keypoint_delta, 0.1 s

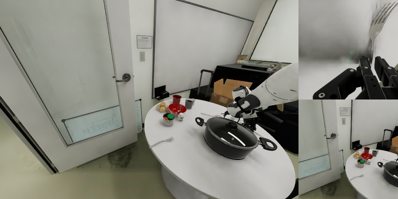R 757 515 527, 50 85 -18, 85 -43 32, 16. Camera 537, 1 47 88, 100 -1 0

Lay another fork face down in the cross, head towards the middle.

R501501500498501500506496503
